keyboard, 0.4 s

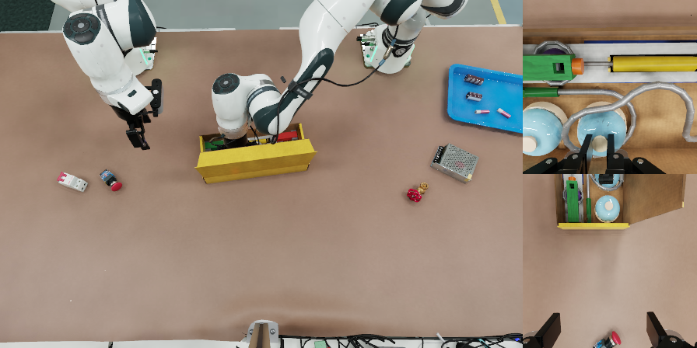R -336 793 415, 3 99 -14, 14 -14 -98, 90. L -86 987 417, 3 98 -18, 99 -1 14, 19. Camera 1044, -1 94 35, 100 1 0

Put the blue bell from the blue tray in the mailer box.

L> r4 i1 z15
